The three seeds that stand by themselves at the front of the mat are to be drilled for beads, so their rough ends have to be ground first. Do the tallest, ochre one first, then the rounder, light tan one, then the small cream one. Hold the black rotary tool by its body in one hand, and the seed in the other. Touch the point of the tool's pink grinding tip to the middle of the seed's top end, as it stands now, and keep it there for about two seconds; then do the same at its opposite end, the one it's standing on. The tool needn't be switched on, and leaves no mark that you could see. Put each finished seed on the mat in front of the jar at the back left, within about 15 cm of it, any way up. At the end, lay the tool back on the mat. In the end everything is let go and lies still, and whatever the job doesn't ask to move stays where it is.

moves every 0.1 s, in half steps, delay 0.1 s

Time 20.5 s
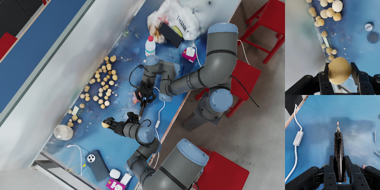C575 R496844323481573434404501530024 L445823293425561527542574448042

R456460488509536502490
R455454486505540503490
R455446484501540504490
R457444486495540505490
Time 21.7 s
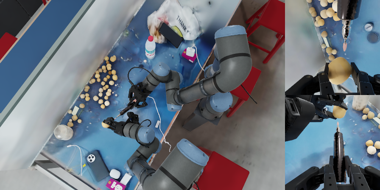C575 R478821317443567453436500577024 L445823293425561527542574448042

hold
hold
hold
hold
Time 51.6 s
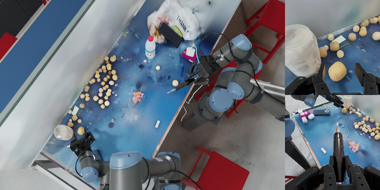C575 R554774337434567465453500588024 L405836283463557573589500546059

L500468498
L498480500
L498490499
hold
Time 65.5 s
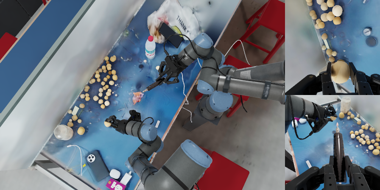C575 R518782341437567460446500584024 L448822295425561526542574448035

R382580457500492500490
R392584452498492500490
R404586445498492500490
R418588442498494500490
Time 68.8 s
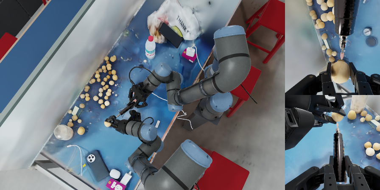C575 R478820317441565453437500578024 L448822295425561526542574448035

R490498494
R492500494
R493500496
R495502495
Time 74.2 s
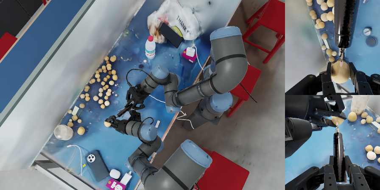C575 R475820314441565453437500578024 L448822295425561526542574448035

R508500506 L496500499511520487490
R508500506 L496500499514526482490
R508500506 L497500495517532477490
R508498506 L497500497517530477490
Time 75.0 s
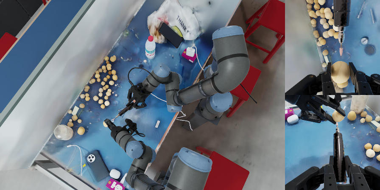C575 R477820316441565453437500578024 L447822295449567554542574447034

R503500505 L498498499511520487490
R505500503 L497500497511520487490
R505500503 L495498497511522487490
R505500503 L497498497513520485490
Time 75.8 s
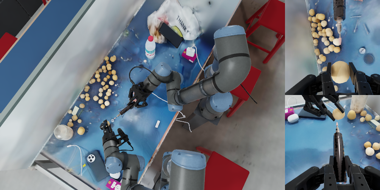C575 R478820317441565453437500578024 L446822294479564574542574447034

R505500505 L496498499511522487490
R503500503 L498498499514484455490
L498498499513450425490
L500500498511424401490
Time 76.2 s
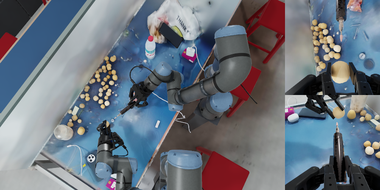C575 R479820318441565453437500578024 L446822294491561579554570453034

L500502500511426403490
L498500500509426403490
L498500500511424403490
L500500498511424401490
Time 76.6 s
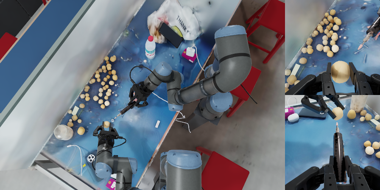C575 R479820318441565453437500578024 L446822294491560579595529488034

L500502498511424403490
L500502498511426403490
L498500500511426403490
L500502500511426403490
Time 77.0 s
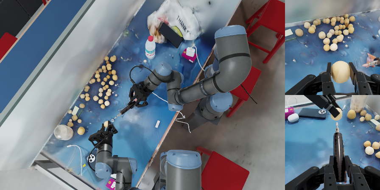C575 R479820318441565453437500578024 L446822294491560579588468534034

L498500500511426401490
L500500498509426403490
L498500499511424401490
L498502499509424403490
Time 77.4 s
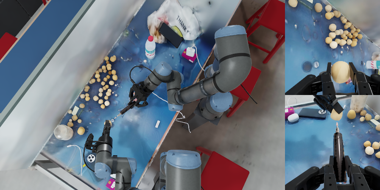C575 R479820318441565453437500578024 L446822294492561579521423561034

L500502500511424403490
L500502500508454438490
L500502500504480472490
hold
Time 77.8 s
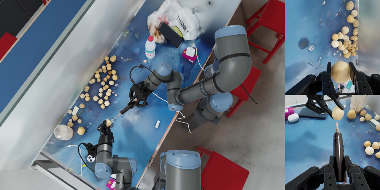C575 R479820318441565453437500578024 L446822294491560579458426552034

hold
hold
R495500497
R490500494
R488502493
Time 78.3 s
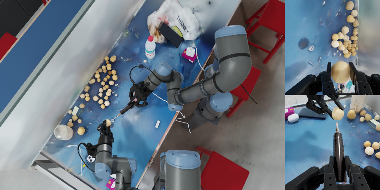C575 R479820318441565453437500578024 L446822294492560579458426552034

R488504493
R491502496
R491502496
R491502496
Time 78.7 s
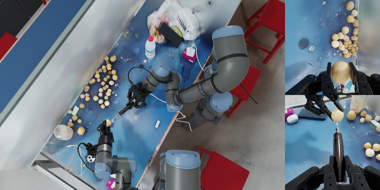C575 R477820317441565452437500578024 L446822294492561579458426552034

R490502494
R490500494
R493502496
R493504496
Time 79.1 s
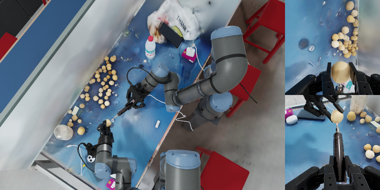C575 R475820316441565452437500578024 L446822294492561579458426552034

R493502496
R493500496
R493500498
R495502497
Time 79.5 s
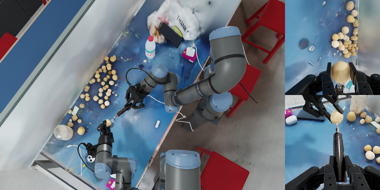C575 R474820315441565452437500578024 L446822294492561579458426552034

R495502497
R495502495
R495500497
R495502497
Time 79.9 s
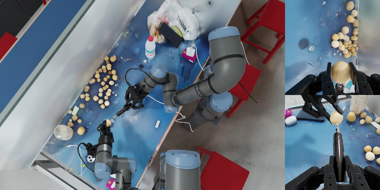C575 R473820315441565452437500578024 L446822294492561579458426552034

R497500497
R495500495
R497500495
R495500495
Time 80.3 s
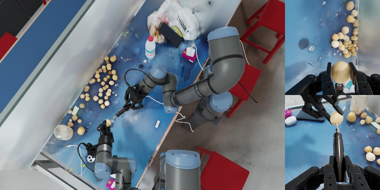C575 R472820314441565452437500578024 L446822294492561579458426552034

R497500497
R497500497
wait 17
R500500500
R502500501
R503500503
R505500503
R505500503
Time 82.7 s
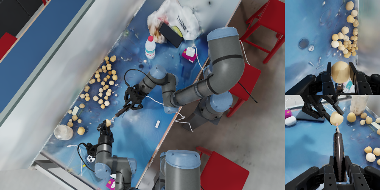C575 R472821314441565453437500578024 L446822294492560579458426552034

R505500503
R505500505
R505500505
R505500505
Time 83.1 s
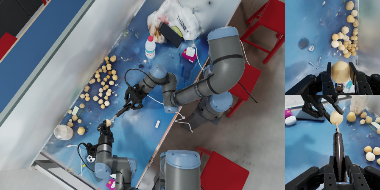C575 R473821315441565453437500578024 L446822294492560579458426552034

R503500503
R505500505
R505500503
R504500501
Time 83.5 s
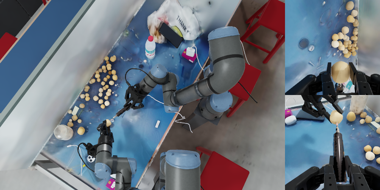C575 R473821315441565453437500578024 L446822294492561579458426552034

hold
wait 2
R510498506500498500490
R537494516503494497490
R576488531505486495490
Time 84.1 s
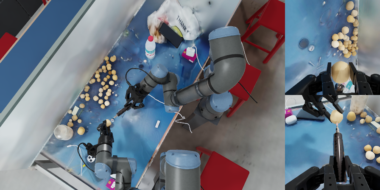C575 R474821316441565452437500577024 L446822294492561579458426552034

R617484539507480494490
R646484541505476497490
R667488533503474497490
R676492523500474498490
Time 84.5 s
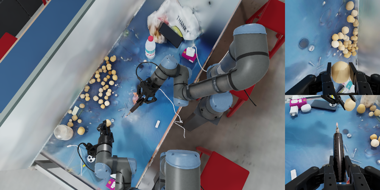C575 R496818322450569448428499569024 L446822294492561579458426552034

R674498511496476501490
R661502500495480503490
R636506492493482504490
R602508487493486504490
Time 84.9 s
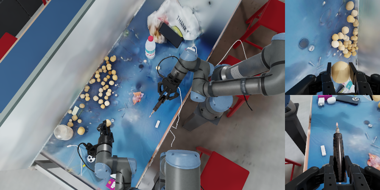C575 R526818324457567440418500558024 L446822294492561579458426552034

R564508491495492503490
R528504495
R508502500
hold
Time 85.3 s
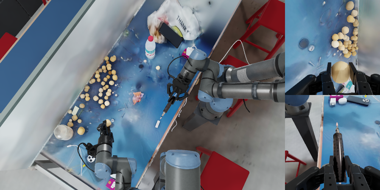C575 R537819323459565436416500554024 L446822294492561579458426552034

hold
hold
hold
hold
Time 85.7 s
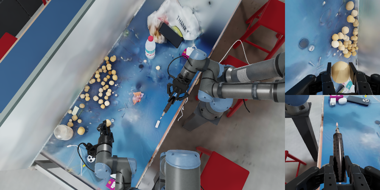C575 R537819323459565436416500554024 L446822294492561579458426552034

hold
L498500499499500502490
L493502498499504506490
L484504494499508515490
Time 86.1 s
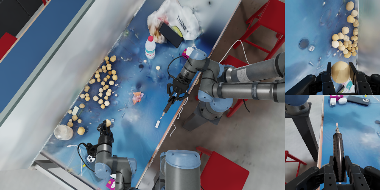C575 R537819323459565436416500554024 L446822294491561579459426553034

L473506492499512521490
L465508490497514530490
L456512488494518534490
L451516483493520541490
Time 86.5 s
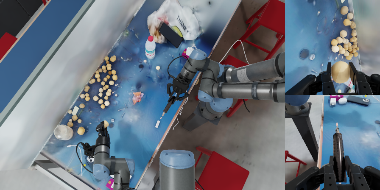C575 R537819323459565436416500554024 L441823292489560579474422556034

L444518481492524545490
L443520477491524549490
L440522475490528552490
L438526472489528554490
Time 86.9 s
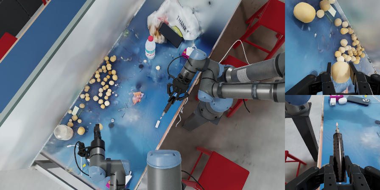C575 R537819323459565436416500554024 L432827289483560578505422562034

L435528471487530555490
L437528470487528557490
L439530468485530557490
L441532467483530558490
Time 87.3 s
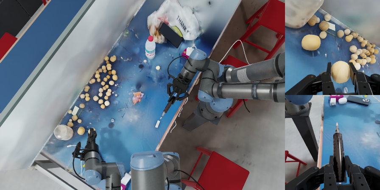C575 R537819323459565436416500554024 L420832283476560577542435563034

L442532467482528554490
L447532468482526552490
L451532469483526549490
L454530470483524547490
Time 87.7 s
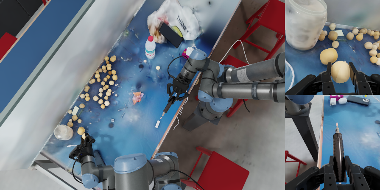C575 R537819323459565436416500554024 L411838278470559575571461559034

L460528471483522541490
L465524474484518537490
L472520478485516532490
L475518483488514526490
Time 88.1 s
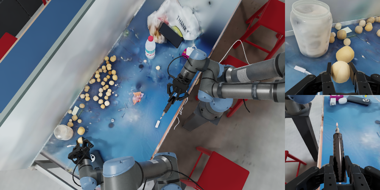C575 R537819323459565436416500554024 L404843273464558573585487551034

L482512486492510518490
L487508491495506512490
L495502495499502506490
hold
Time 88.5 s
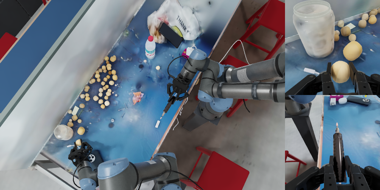C575 R537819323459565436416500554024 L401845270462557573589500546034

hold
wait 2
L500504502
L499508502
L499510502
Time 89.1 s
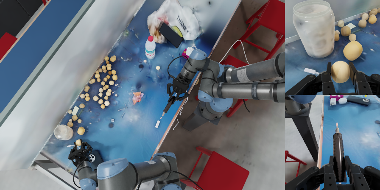C575 R537819323459565436416500554024 L401846270462557573589500546034

L499508502
L499508502
L499508502
L499506502
